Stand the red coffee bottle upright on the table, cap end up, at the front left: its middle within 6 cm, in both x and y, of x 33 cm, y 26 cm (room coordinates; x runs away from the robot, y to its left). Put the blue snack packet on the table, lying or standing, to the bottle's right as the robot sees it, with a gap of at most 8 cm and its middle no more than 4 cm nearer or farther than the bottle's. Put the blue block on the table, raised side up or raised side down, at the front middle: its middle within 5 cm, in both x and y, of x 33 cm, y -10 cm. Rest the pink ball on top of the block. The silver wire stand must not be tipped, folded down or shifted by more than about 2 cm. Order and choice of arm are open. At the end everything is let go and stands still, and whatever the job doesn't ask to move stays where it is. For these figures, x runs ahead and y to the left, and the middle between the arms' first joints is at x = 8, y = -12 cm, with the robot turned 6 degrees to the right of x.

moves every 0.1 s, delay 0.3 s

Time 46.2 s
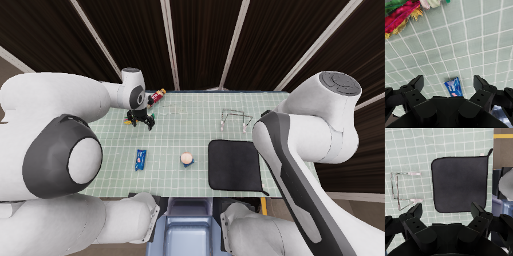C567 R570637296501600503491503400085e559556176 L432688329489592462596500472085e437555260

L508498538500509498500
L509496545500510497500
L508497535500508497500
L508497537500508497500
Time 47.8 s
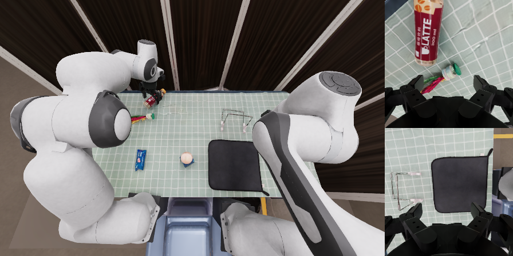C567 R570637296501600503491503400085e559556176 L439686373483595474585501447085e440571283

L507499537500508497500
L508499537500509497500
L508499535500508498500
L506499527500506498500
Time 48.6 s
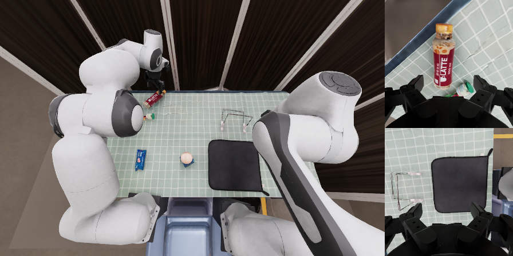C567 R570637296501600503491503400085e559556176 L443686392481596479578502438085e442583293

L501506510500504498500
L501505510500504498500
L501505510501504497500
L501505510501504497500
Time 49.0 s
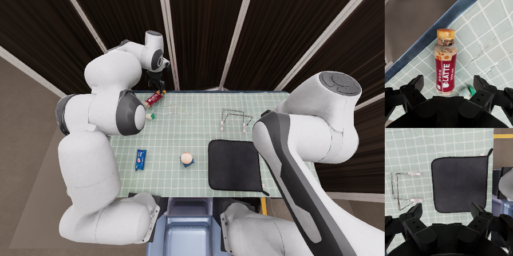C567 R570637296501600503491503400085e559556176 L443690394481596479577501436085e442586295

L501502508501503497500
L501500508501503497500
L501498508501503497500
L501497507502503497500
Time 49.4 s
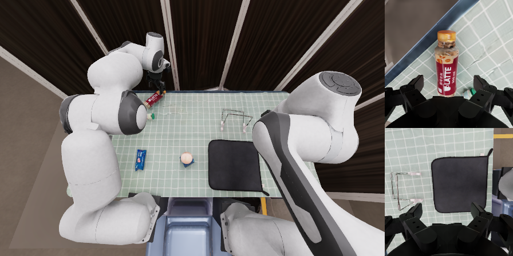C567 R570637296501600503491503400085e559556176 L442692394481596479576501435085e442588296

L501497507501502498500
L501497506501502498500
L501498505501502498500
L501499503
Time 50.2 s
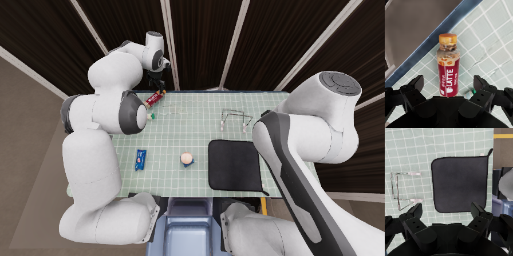C567 R570637296501600503491503400085e559556176 L443691396482596480574500433085e442589296

hold
hold
hold
hold
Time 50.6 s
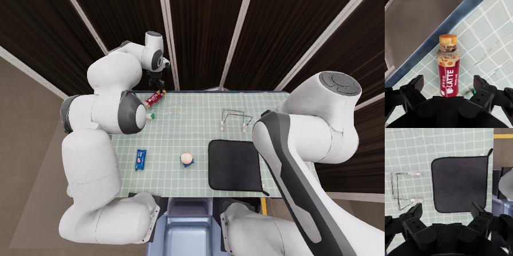C567 R570637296501600503491503400085e559556176 L443691396482596481574500433085e441589297

hold
L497513498
L495525496
L492539493
L490547490
L491536489
L491530489
L492524490
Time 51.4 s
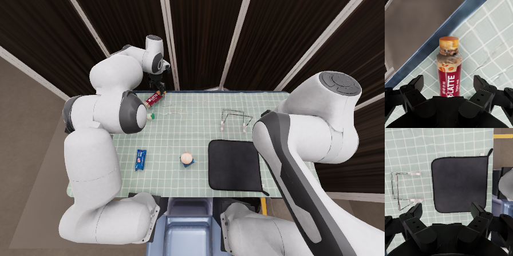C567 R570637296501600503491503400085e559556176 L442700396483597481574500433085e441592298

L493519491
L493516491
L494511492
L494506493
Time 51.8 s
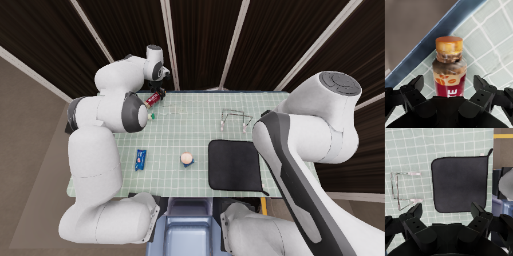C567 R570637296501600503491503400085e559556176 L440709395484597480574499433085e440595300

L495502494
L495501494
L495500494500500502460
L496500494500500501460
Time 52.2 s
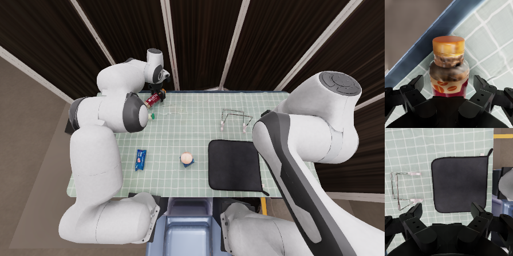C567 R570637296501600503491503400085e559556176 L440712394484597480574499433085e440596300

L497498495500500501460
L499497496500500501460
L501496495500500500460
L501498495499500500460
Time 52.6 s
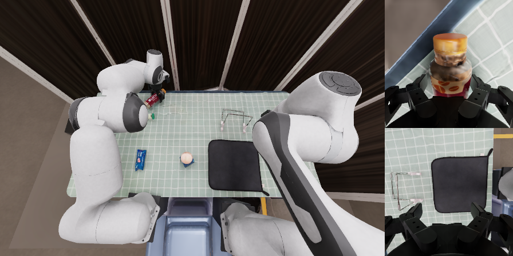C567 R570637296501600503491503400085e559556176 L439713394483597481574500433069e440596300

L501499495499500500460
L500498497500500500460
L501495500500499500460
L501493503501499500460
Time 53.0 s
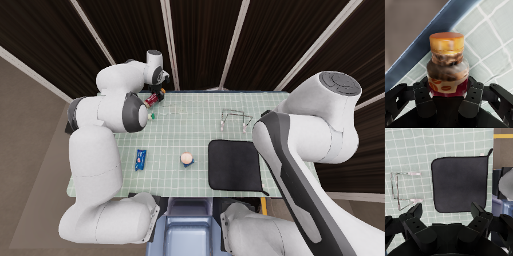C567 R570637296501600503491503400085e559556176 L439713393483597481574500432048e440595300

L500494503501499500460
L500496502
L501498501
hold
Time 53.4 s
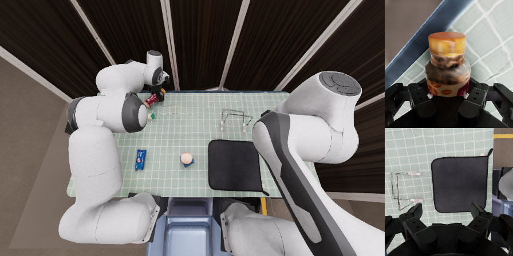C567 R570637296501600503491503400085e559556176 L439713392483597481574500432047e440595300

hold
L501485499
L501468499
L500448499
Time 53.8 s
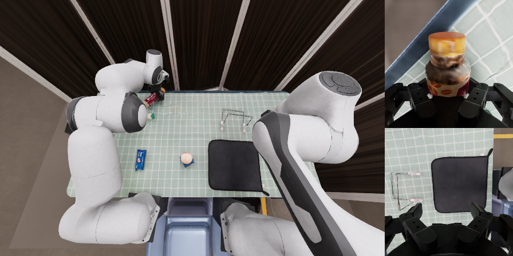C567 R570637296501600503491503400085e559556176 L439712393483597481574500433047e440594299

L500433497
L500447496
L500468495
L500489494498502499490
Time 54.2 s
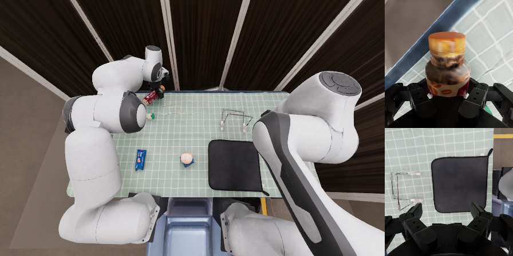C567 R570637296501600503491503400085e559556176 L439702394482597482575501433047e440590297

L500503493497502499490
L500506494497502499490
L500504497498502499490
hold
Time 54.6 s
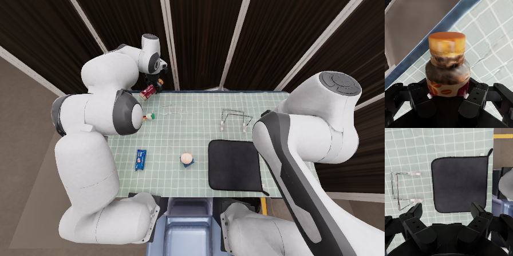C567 R570637296501600503491503400085e559556176 L439692393482597482575502434047e440585294

hold
L500500502
L500500502
L500500502
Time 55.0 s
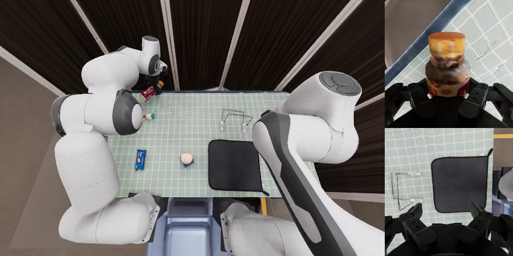C567 R570637296501600503491503400085e559556176 L439694392483597481574500433047e440585294

L500499503
L500499503
L500500503
L500500503
L500501502
L500502501
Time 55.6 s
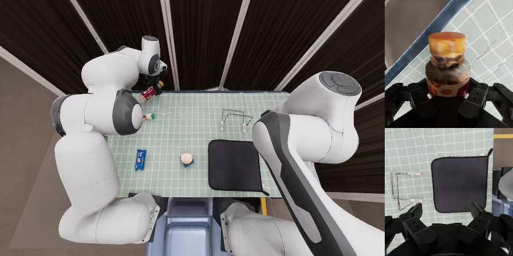C567 R570637296501600503491503400085e559556176 L439693392483597481574500433047e440585294

L501502501
L501502501
hold
hold
hold
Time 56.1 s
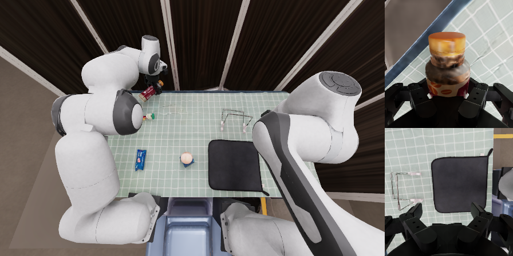C567 R570637296501600503491503400085e559556176 L439693393483597481574500433047e440585294

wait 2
L496498485502502496490
L492496471505503491490
L491496471505503492490
L487492459507504489490
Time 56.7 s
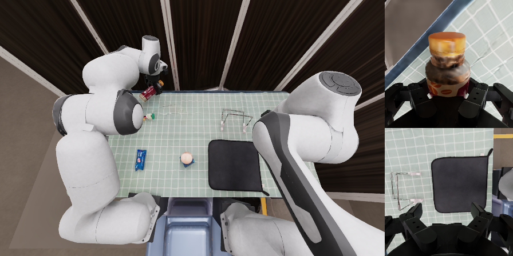C567 R570637296501600503491503400085e559556176 L439694393483597481574500432047e440584294

L488489451509505486490
L492488450509505485490
L491487442510506485490
L491486439511506484490
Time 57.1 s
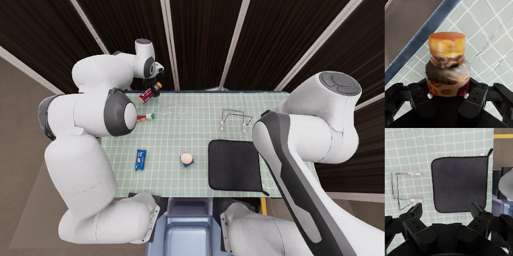C567 R570637296501600503491503400085e559556176 L436694388493599486571495430047e436578289

L493487443510506486490
L491487441511506486490
L491487440511506486490
L492488445511505488490
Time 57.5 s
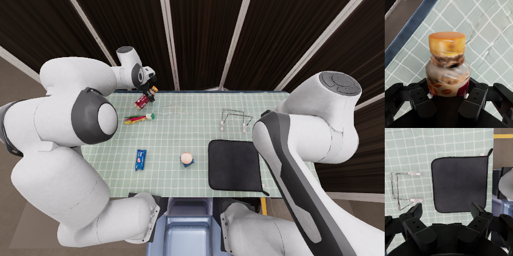C567 R570637296501600503491503400085e559556176 L433693376510599494566489425047e430568279

L490489443511505488490
L489489442512505488490
L489490447511505490490
L487490445511505490490
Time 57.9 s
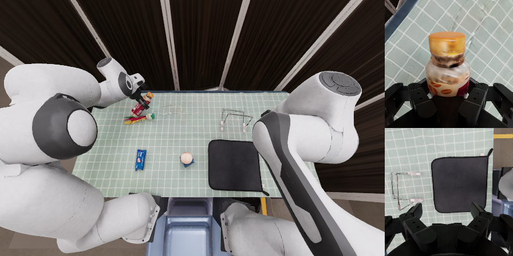C567 R570637296501600503491503400085e559556176 L430690364527596501559484421047e426560269

L486490443511505490490
L489490447509505491490
L489490443509505490490
L490489442509505488490
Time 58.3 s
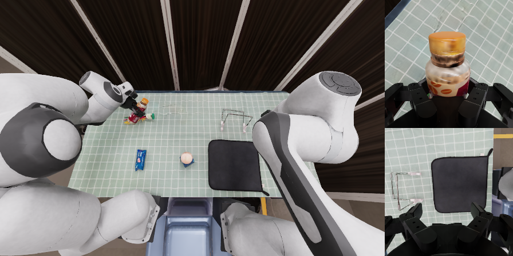C567 R570637296501600503491503400085e559556176 L427688352542590510552485416047e425556260

L491490446508505489490
L489491443508505488490
L489491442508505487490
L491492447507504489490
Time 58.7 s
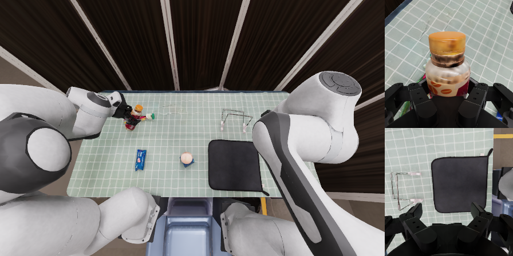C567 R570637296501600503491503400085e559556176 L424686340555582515545486412047e424553253

L491492446508504488490
L492492444508504487490
L494492449507504488490
L494493447508504487490
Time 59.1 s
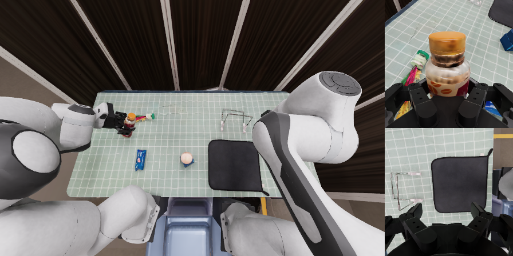C567 R570637296501600503491503400085e559556176 L420684328567572518537487408047e422552249

L494493445508505486490
L496495448506505487490
L495499446506506486490
L495502444506506485490
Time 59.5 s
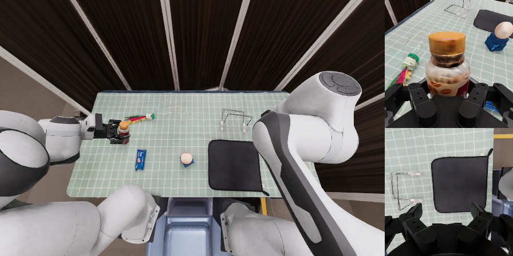C567 R570637296501600503491503400085e559556176 L416681316578559521531492405047e418552246

L496503449505506486490
L495509450505506485490
L495512454505507486490
L495513458505507486490
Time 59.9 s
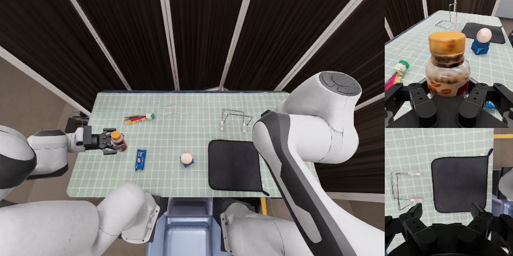C567 R570637296501600503491503400085e559556176 L413680303586546521526496403047e413554246

L498511469503505489490
L500514477501504492490
L502516482500504494490
L504515484500504495490
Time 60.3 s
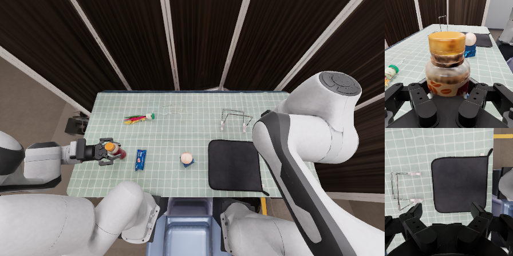C567 R570637296501600503491503400085e559556176 L410682292592534520521500402047e404557248

L504514484499503496490
L504512484499503496490
L504508485499502497490
L504507486499502497490
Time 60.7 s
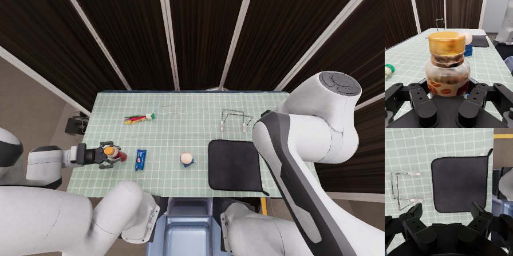C567 R570637296501600503491503400085e559556176 L409687290593530519520501402047e398561251

L505508487499502498490
L505509488498502498490
L505509488498502498490
L505507488
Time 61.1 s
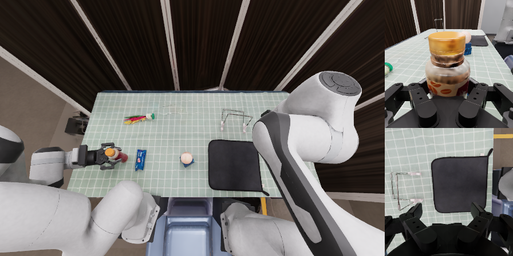C567 R570637296501600503491503400085e559556176 L409689290594529519519502402047e396564252

L505505488
L506504488
L506503488
L505502490
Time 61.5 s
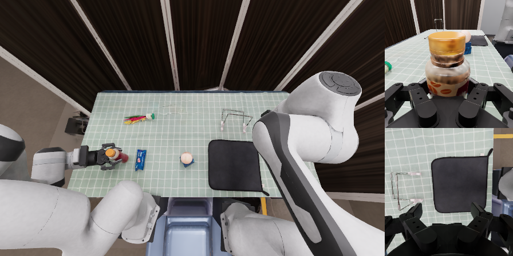C567 R570637296501600503491503400085e559556176 L409691290594528519519502402047e394565253

L505501492
L506501494
L505501497
L504502499
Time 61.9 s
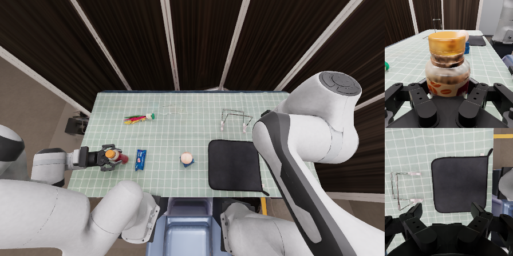C567 R570637296501600503491503400085e559556176 L409691288595528517518501402047e393565253

L502502500
hold
hold
hold
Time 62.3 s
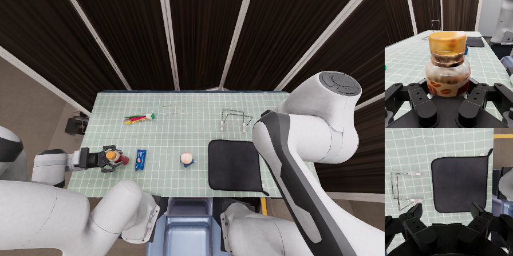C567 R570637296501600503491503400085e559556176 L410691287595527517517500402046e393565252

L500501501499499501539
L500501501499499501539
L500501500499499501539
L499500501500499501531
L499498502501500500524
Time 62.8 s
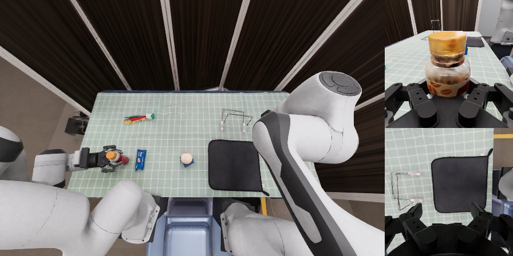C567 R570637296501600503491503400085e559556176 L410692286595527517517500402053e393565253

L498498502501500500515
L499497502501500500507
L498497502
L499498502
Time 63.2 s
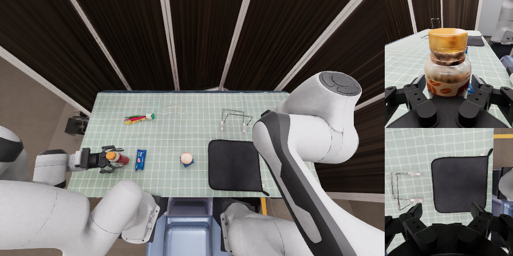C567 R570637296501600503491503400085e559556176 L411692286595528517517499402085e393565252

L499498502
L500499501
L500499501
hold
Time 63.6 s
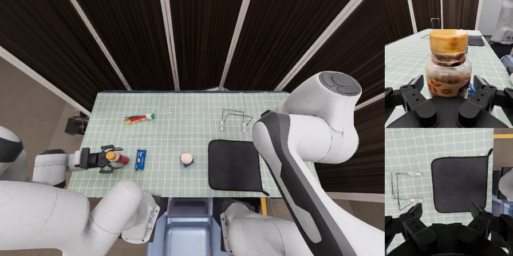C567 R570637296501600503491503400085e559556176 L410692286595528517517500402085e393565252

hold
L486494498
L472490496
L458479493
L449470488
L451459487
L457450488
L473462490
